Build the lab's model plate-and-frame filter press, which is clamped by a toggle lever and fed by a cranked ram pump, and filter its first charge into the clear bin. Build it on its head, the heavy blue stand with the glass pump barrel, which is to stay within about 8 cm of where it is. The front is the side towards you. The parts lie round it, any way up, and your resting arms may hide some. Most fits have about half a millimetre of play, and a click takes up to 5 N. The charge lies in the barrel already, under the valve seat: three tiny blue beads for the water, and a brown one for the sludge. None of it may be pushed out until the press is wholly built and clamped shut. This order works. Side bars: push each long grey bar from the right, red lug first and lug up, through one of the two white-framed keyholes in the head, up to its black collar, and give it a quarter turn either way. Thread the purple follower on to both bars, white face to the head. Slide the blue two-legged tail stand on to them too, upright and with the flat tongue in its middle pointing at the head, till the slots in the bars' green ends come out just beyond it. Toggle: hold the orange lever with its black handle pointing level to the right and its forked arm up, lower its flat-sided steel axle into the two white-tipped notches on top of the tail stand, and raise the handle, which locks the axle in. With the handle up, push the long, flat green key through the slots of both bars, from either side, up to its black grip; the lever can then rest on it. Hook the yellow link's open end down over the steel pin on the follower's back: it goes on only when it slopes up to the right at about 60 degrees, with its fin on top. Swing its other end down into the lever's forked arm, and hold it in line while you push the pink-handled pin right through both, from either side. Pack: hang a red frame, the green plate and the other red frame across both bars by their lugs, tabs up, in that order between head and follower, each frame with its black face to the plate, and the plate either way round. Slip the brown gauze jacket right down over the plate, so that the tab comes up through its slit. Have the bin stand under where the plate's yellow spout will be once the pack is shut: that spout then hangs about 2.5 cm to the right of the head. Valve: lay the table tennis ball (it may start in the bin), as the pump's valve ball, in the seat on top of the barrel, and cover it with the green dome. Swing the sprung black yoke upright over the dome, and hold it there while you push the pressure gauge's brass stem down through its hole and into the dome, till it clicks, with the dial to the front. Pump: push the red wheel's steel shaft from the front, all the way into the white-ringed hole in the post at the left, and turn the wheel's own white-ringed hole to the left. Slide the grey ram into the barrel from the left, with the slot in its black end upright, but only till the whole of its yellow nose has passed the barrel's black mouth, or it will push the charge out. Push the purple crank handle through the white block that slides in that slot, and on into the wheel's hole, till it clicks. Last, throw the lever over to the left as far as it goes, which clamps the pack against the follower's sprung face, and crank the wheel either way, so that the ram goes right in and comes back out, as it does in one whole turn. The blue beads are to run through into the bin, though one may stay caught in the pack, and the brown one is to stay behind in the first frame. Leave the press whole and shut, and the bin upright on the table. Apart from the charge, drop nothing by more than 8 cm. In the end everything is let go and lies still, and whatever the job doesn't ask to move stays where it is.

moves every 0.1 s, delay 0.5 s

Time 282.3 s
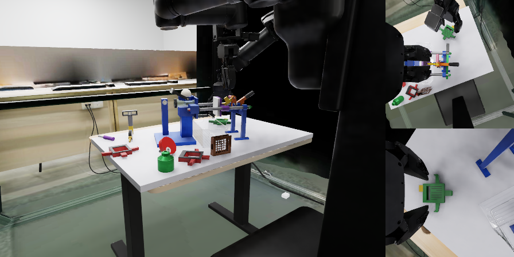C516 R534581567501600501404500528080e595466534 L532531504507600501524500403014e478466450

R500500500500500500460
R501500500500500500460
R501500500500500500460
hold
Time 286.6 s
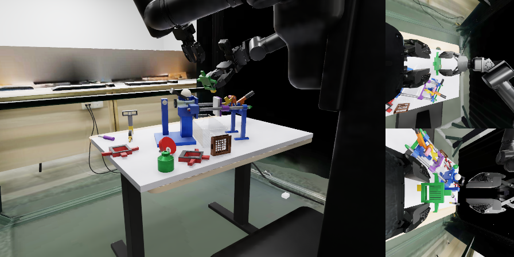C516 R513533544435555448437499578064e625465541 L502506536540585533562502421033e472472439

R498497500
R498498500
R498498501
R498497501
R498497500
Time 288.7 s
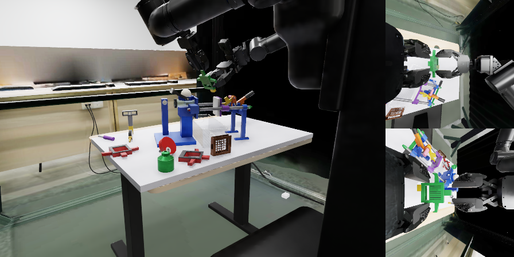C516 R513533543434554448438499578064e626465541 L506515539541585534562502421033e474478441

L502505501
L501504500500500500466
L500502500500499500466
L501501499500500500475
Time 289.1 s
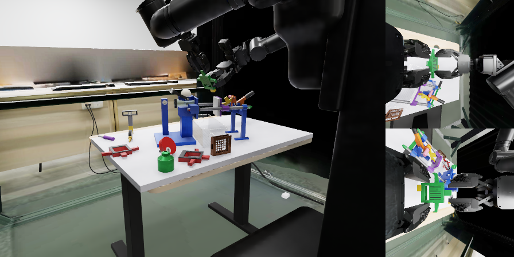C516 R513533543434554448438499578064e626465541 L507517539541585534562502421033e475479441

L500500500500500500483
L500500500500500500483
L500500500500500500483
hold
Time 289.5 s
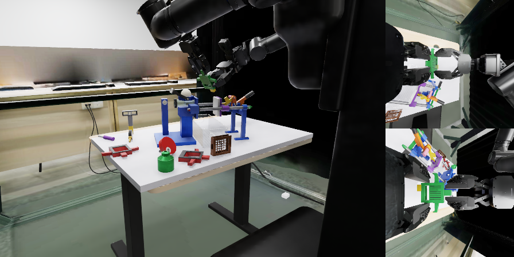C516 R512532543434554448438499578064e626465541 L508518540541585534562502421022e476480441

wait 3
R500500500500500500514
R500500500500500500513
R500500500500500500511
R500502500500500500506
R500502500
R501502499
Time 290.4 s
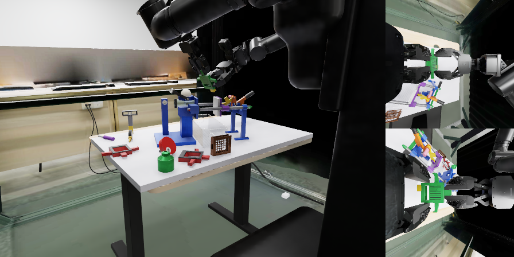C516 R512532543434554448438499578064e626465541 L508518540541585534562502422018e476480441

R501502498
R501502498
R510495505
R520488512
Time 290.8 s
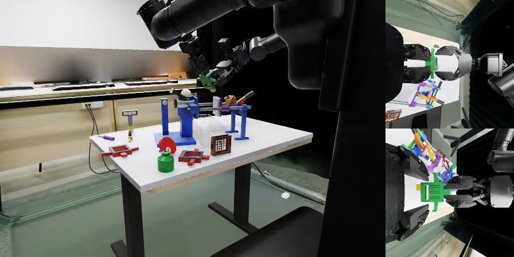C516 R512532543433553448438498578076e626465541 L508519540541585534562502422018e476480441

R524482518
R523481517
R513489509 L500491487498503504490
R504496503 L501483475496506508490
L500480476497506508490
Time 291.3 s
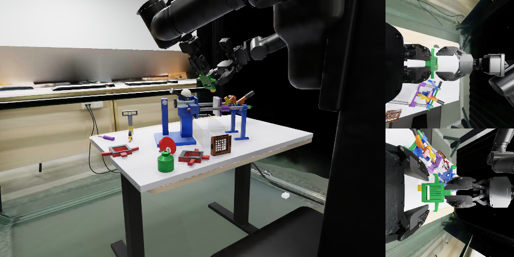C516 R516530546433553448438499578076e628464541 L508519540541585534562502422018e475480441

L498486474496507509490
L498491467494509512490
L499494475496507509490
L499497475497506508490
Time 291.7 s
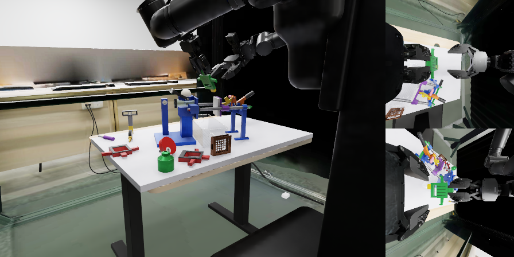C516 R522525551433553448438498579076e633462541 L509517536539587531560501420018e475478441

L498500467496506508490
L499500462496507509490
L499503463496507510490
L499507463495508511490e492477488
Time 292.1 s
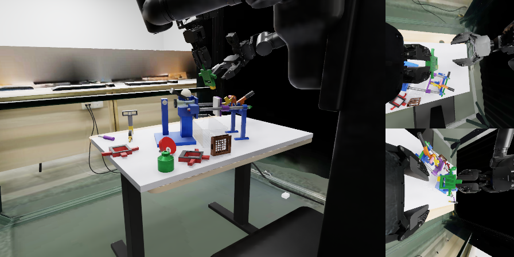C516 R522525550433553448438499579076e633462541 L509511525531593521550503414018e471469438

L499507468495507509490e494478490
L497516476495508510490
L498525482495509511490
L499523486495507509490
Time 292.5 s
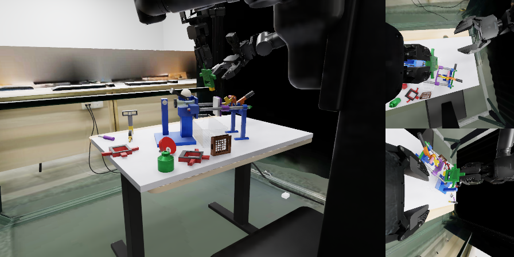C516 R522525550433553448438499578076e633462541 L510511513522597514542504409018e467464434

L500519493498504505490
L499517498499502503490
L500518498e501500503
L500516498499501501490e501500502
